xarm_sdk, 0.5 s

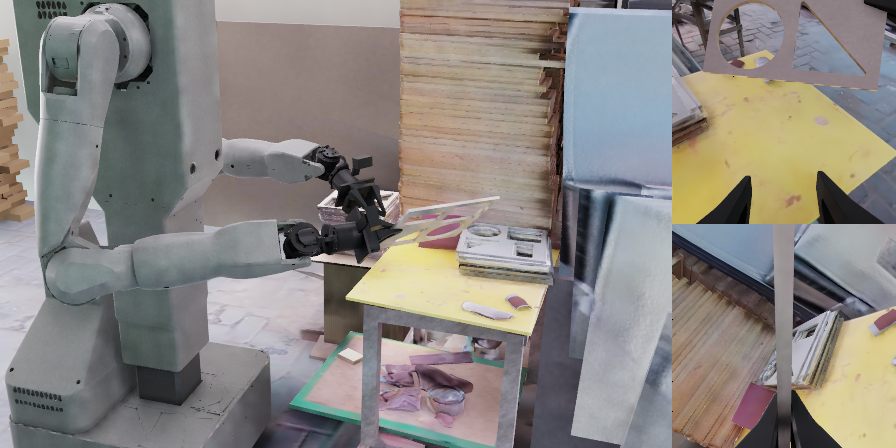R 578 -31 748, 75 66 -1, 43 -50 -75, 6. L 483 172 706, 75 -55 -37, -60 -80 -3, 39. Base. Camera 905 -1495 1307, -28 90 -34, 95 30 0
right.set_servo_cartesian([577.6, -31.3, 748.0, -90.9, -41.2, -48.2])
right.set_gripper_position(57)
left.set_servo_cartesian([482.7, 172.3, 706.0, -175.8, -68.3, -40.7])
left.set_gripper_position(373)
base.move(0.0, 0.0, 0.0)

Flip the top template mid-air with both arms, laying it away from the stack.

right.set_servo_cartesian([561.3, -20.6, 748.5, -91.9, -56.3, -49.9])
right.set_gripper_position(0)
left.set_servo_cartesian([427.9, 212.4, 681.5, -178.6, -64.9, -34.4])
left.set_gripper_position(381)
